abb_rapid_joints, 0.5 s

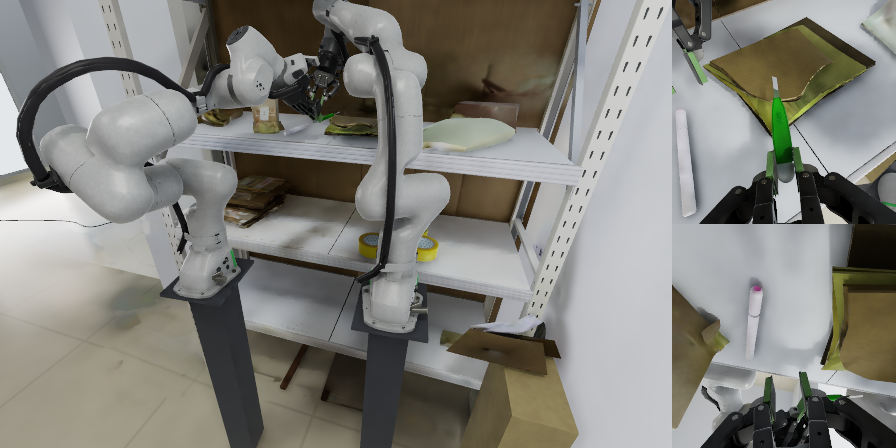R joints 32 16 -6 -64 28 58 27, 398 38 523, -52 17 -84, 10 -96 -25, 30. L joints -6 -81 -36 -155 -45 128 11, 252 -3 496, 66 -38 -65, -49 -87 1, 20. Camera -785 -302 681, 86 19 -47, 22 -98 0
T_ROB_R: MoveAbsJ [31.7,16.5,-5.5,-63.7,27.8,58.5,27.3], vmax, fine, tool0;
T_ROB_R: g_MoveTo 30.2;
T_ROB_L: MoveAbsJ [-6.0,-80.8,-36.5,-154.9,-45.2,127.8,11.2], vmax, fine, tool0;
T_ROB_L: g_MoveTo 20.2;

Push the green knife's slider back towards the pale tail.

T_ROB_R: MoveAbsJ [33.2,19.6,-6.4,-58.9,27.0,55.9,41.4], vmax, fine, tool0;
T_ROB_R: g_MoveTo 30.3;
T_ROB_L: MoveAbsJ [3.6,-77.1,-36.8,-151.6,-40.4,125.5,6.1], vmax, fine, tool0;
T_ROB_L: g_MoveTo 0.0;
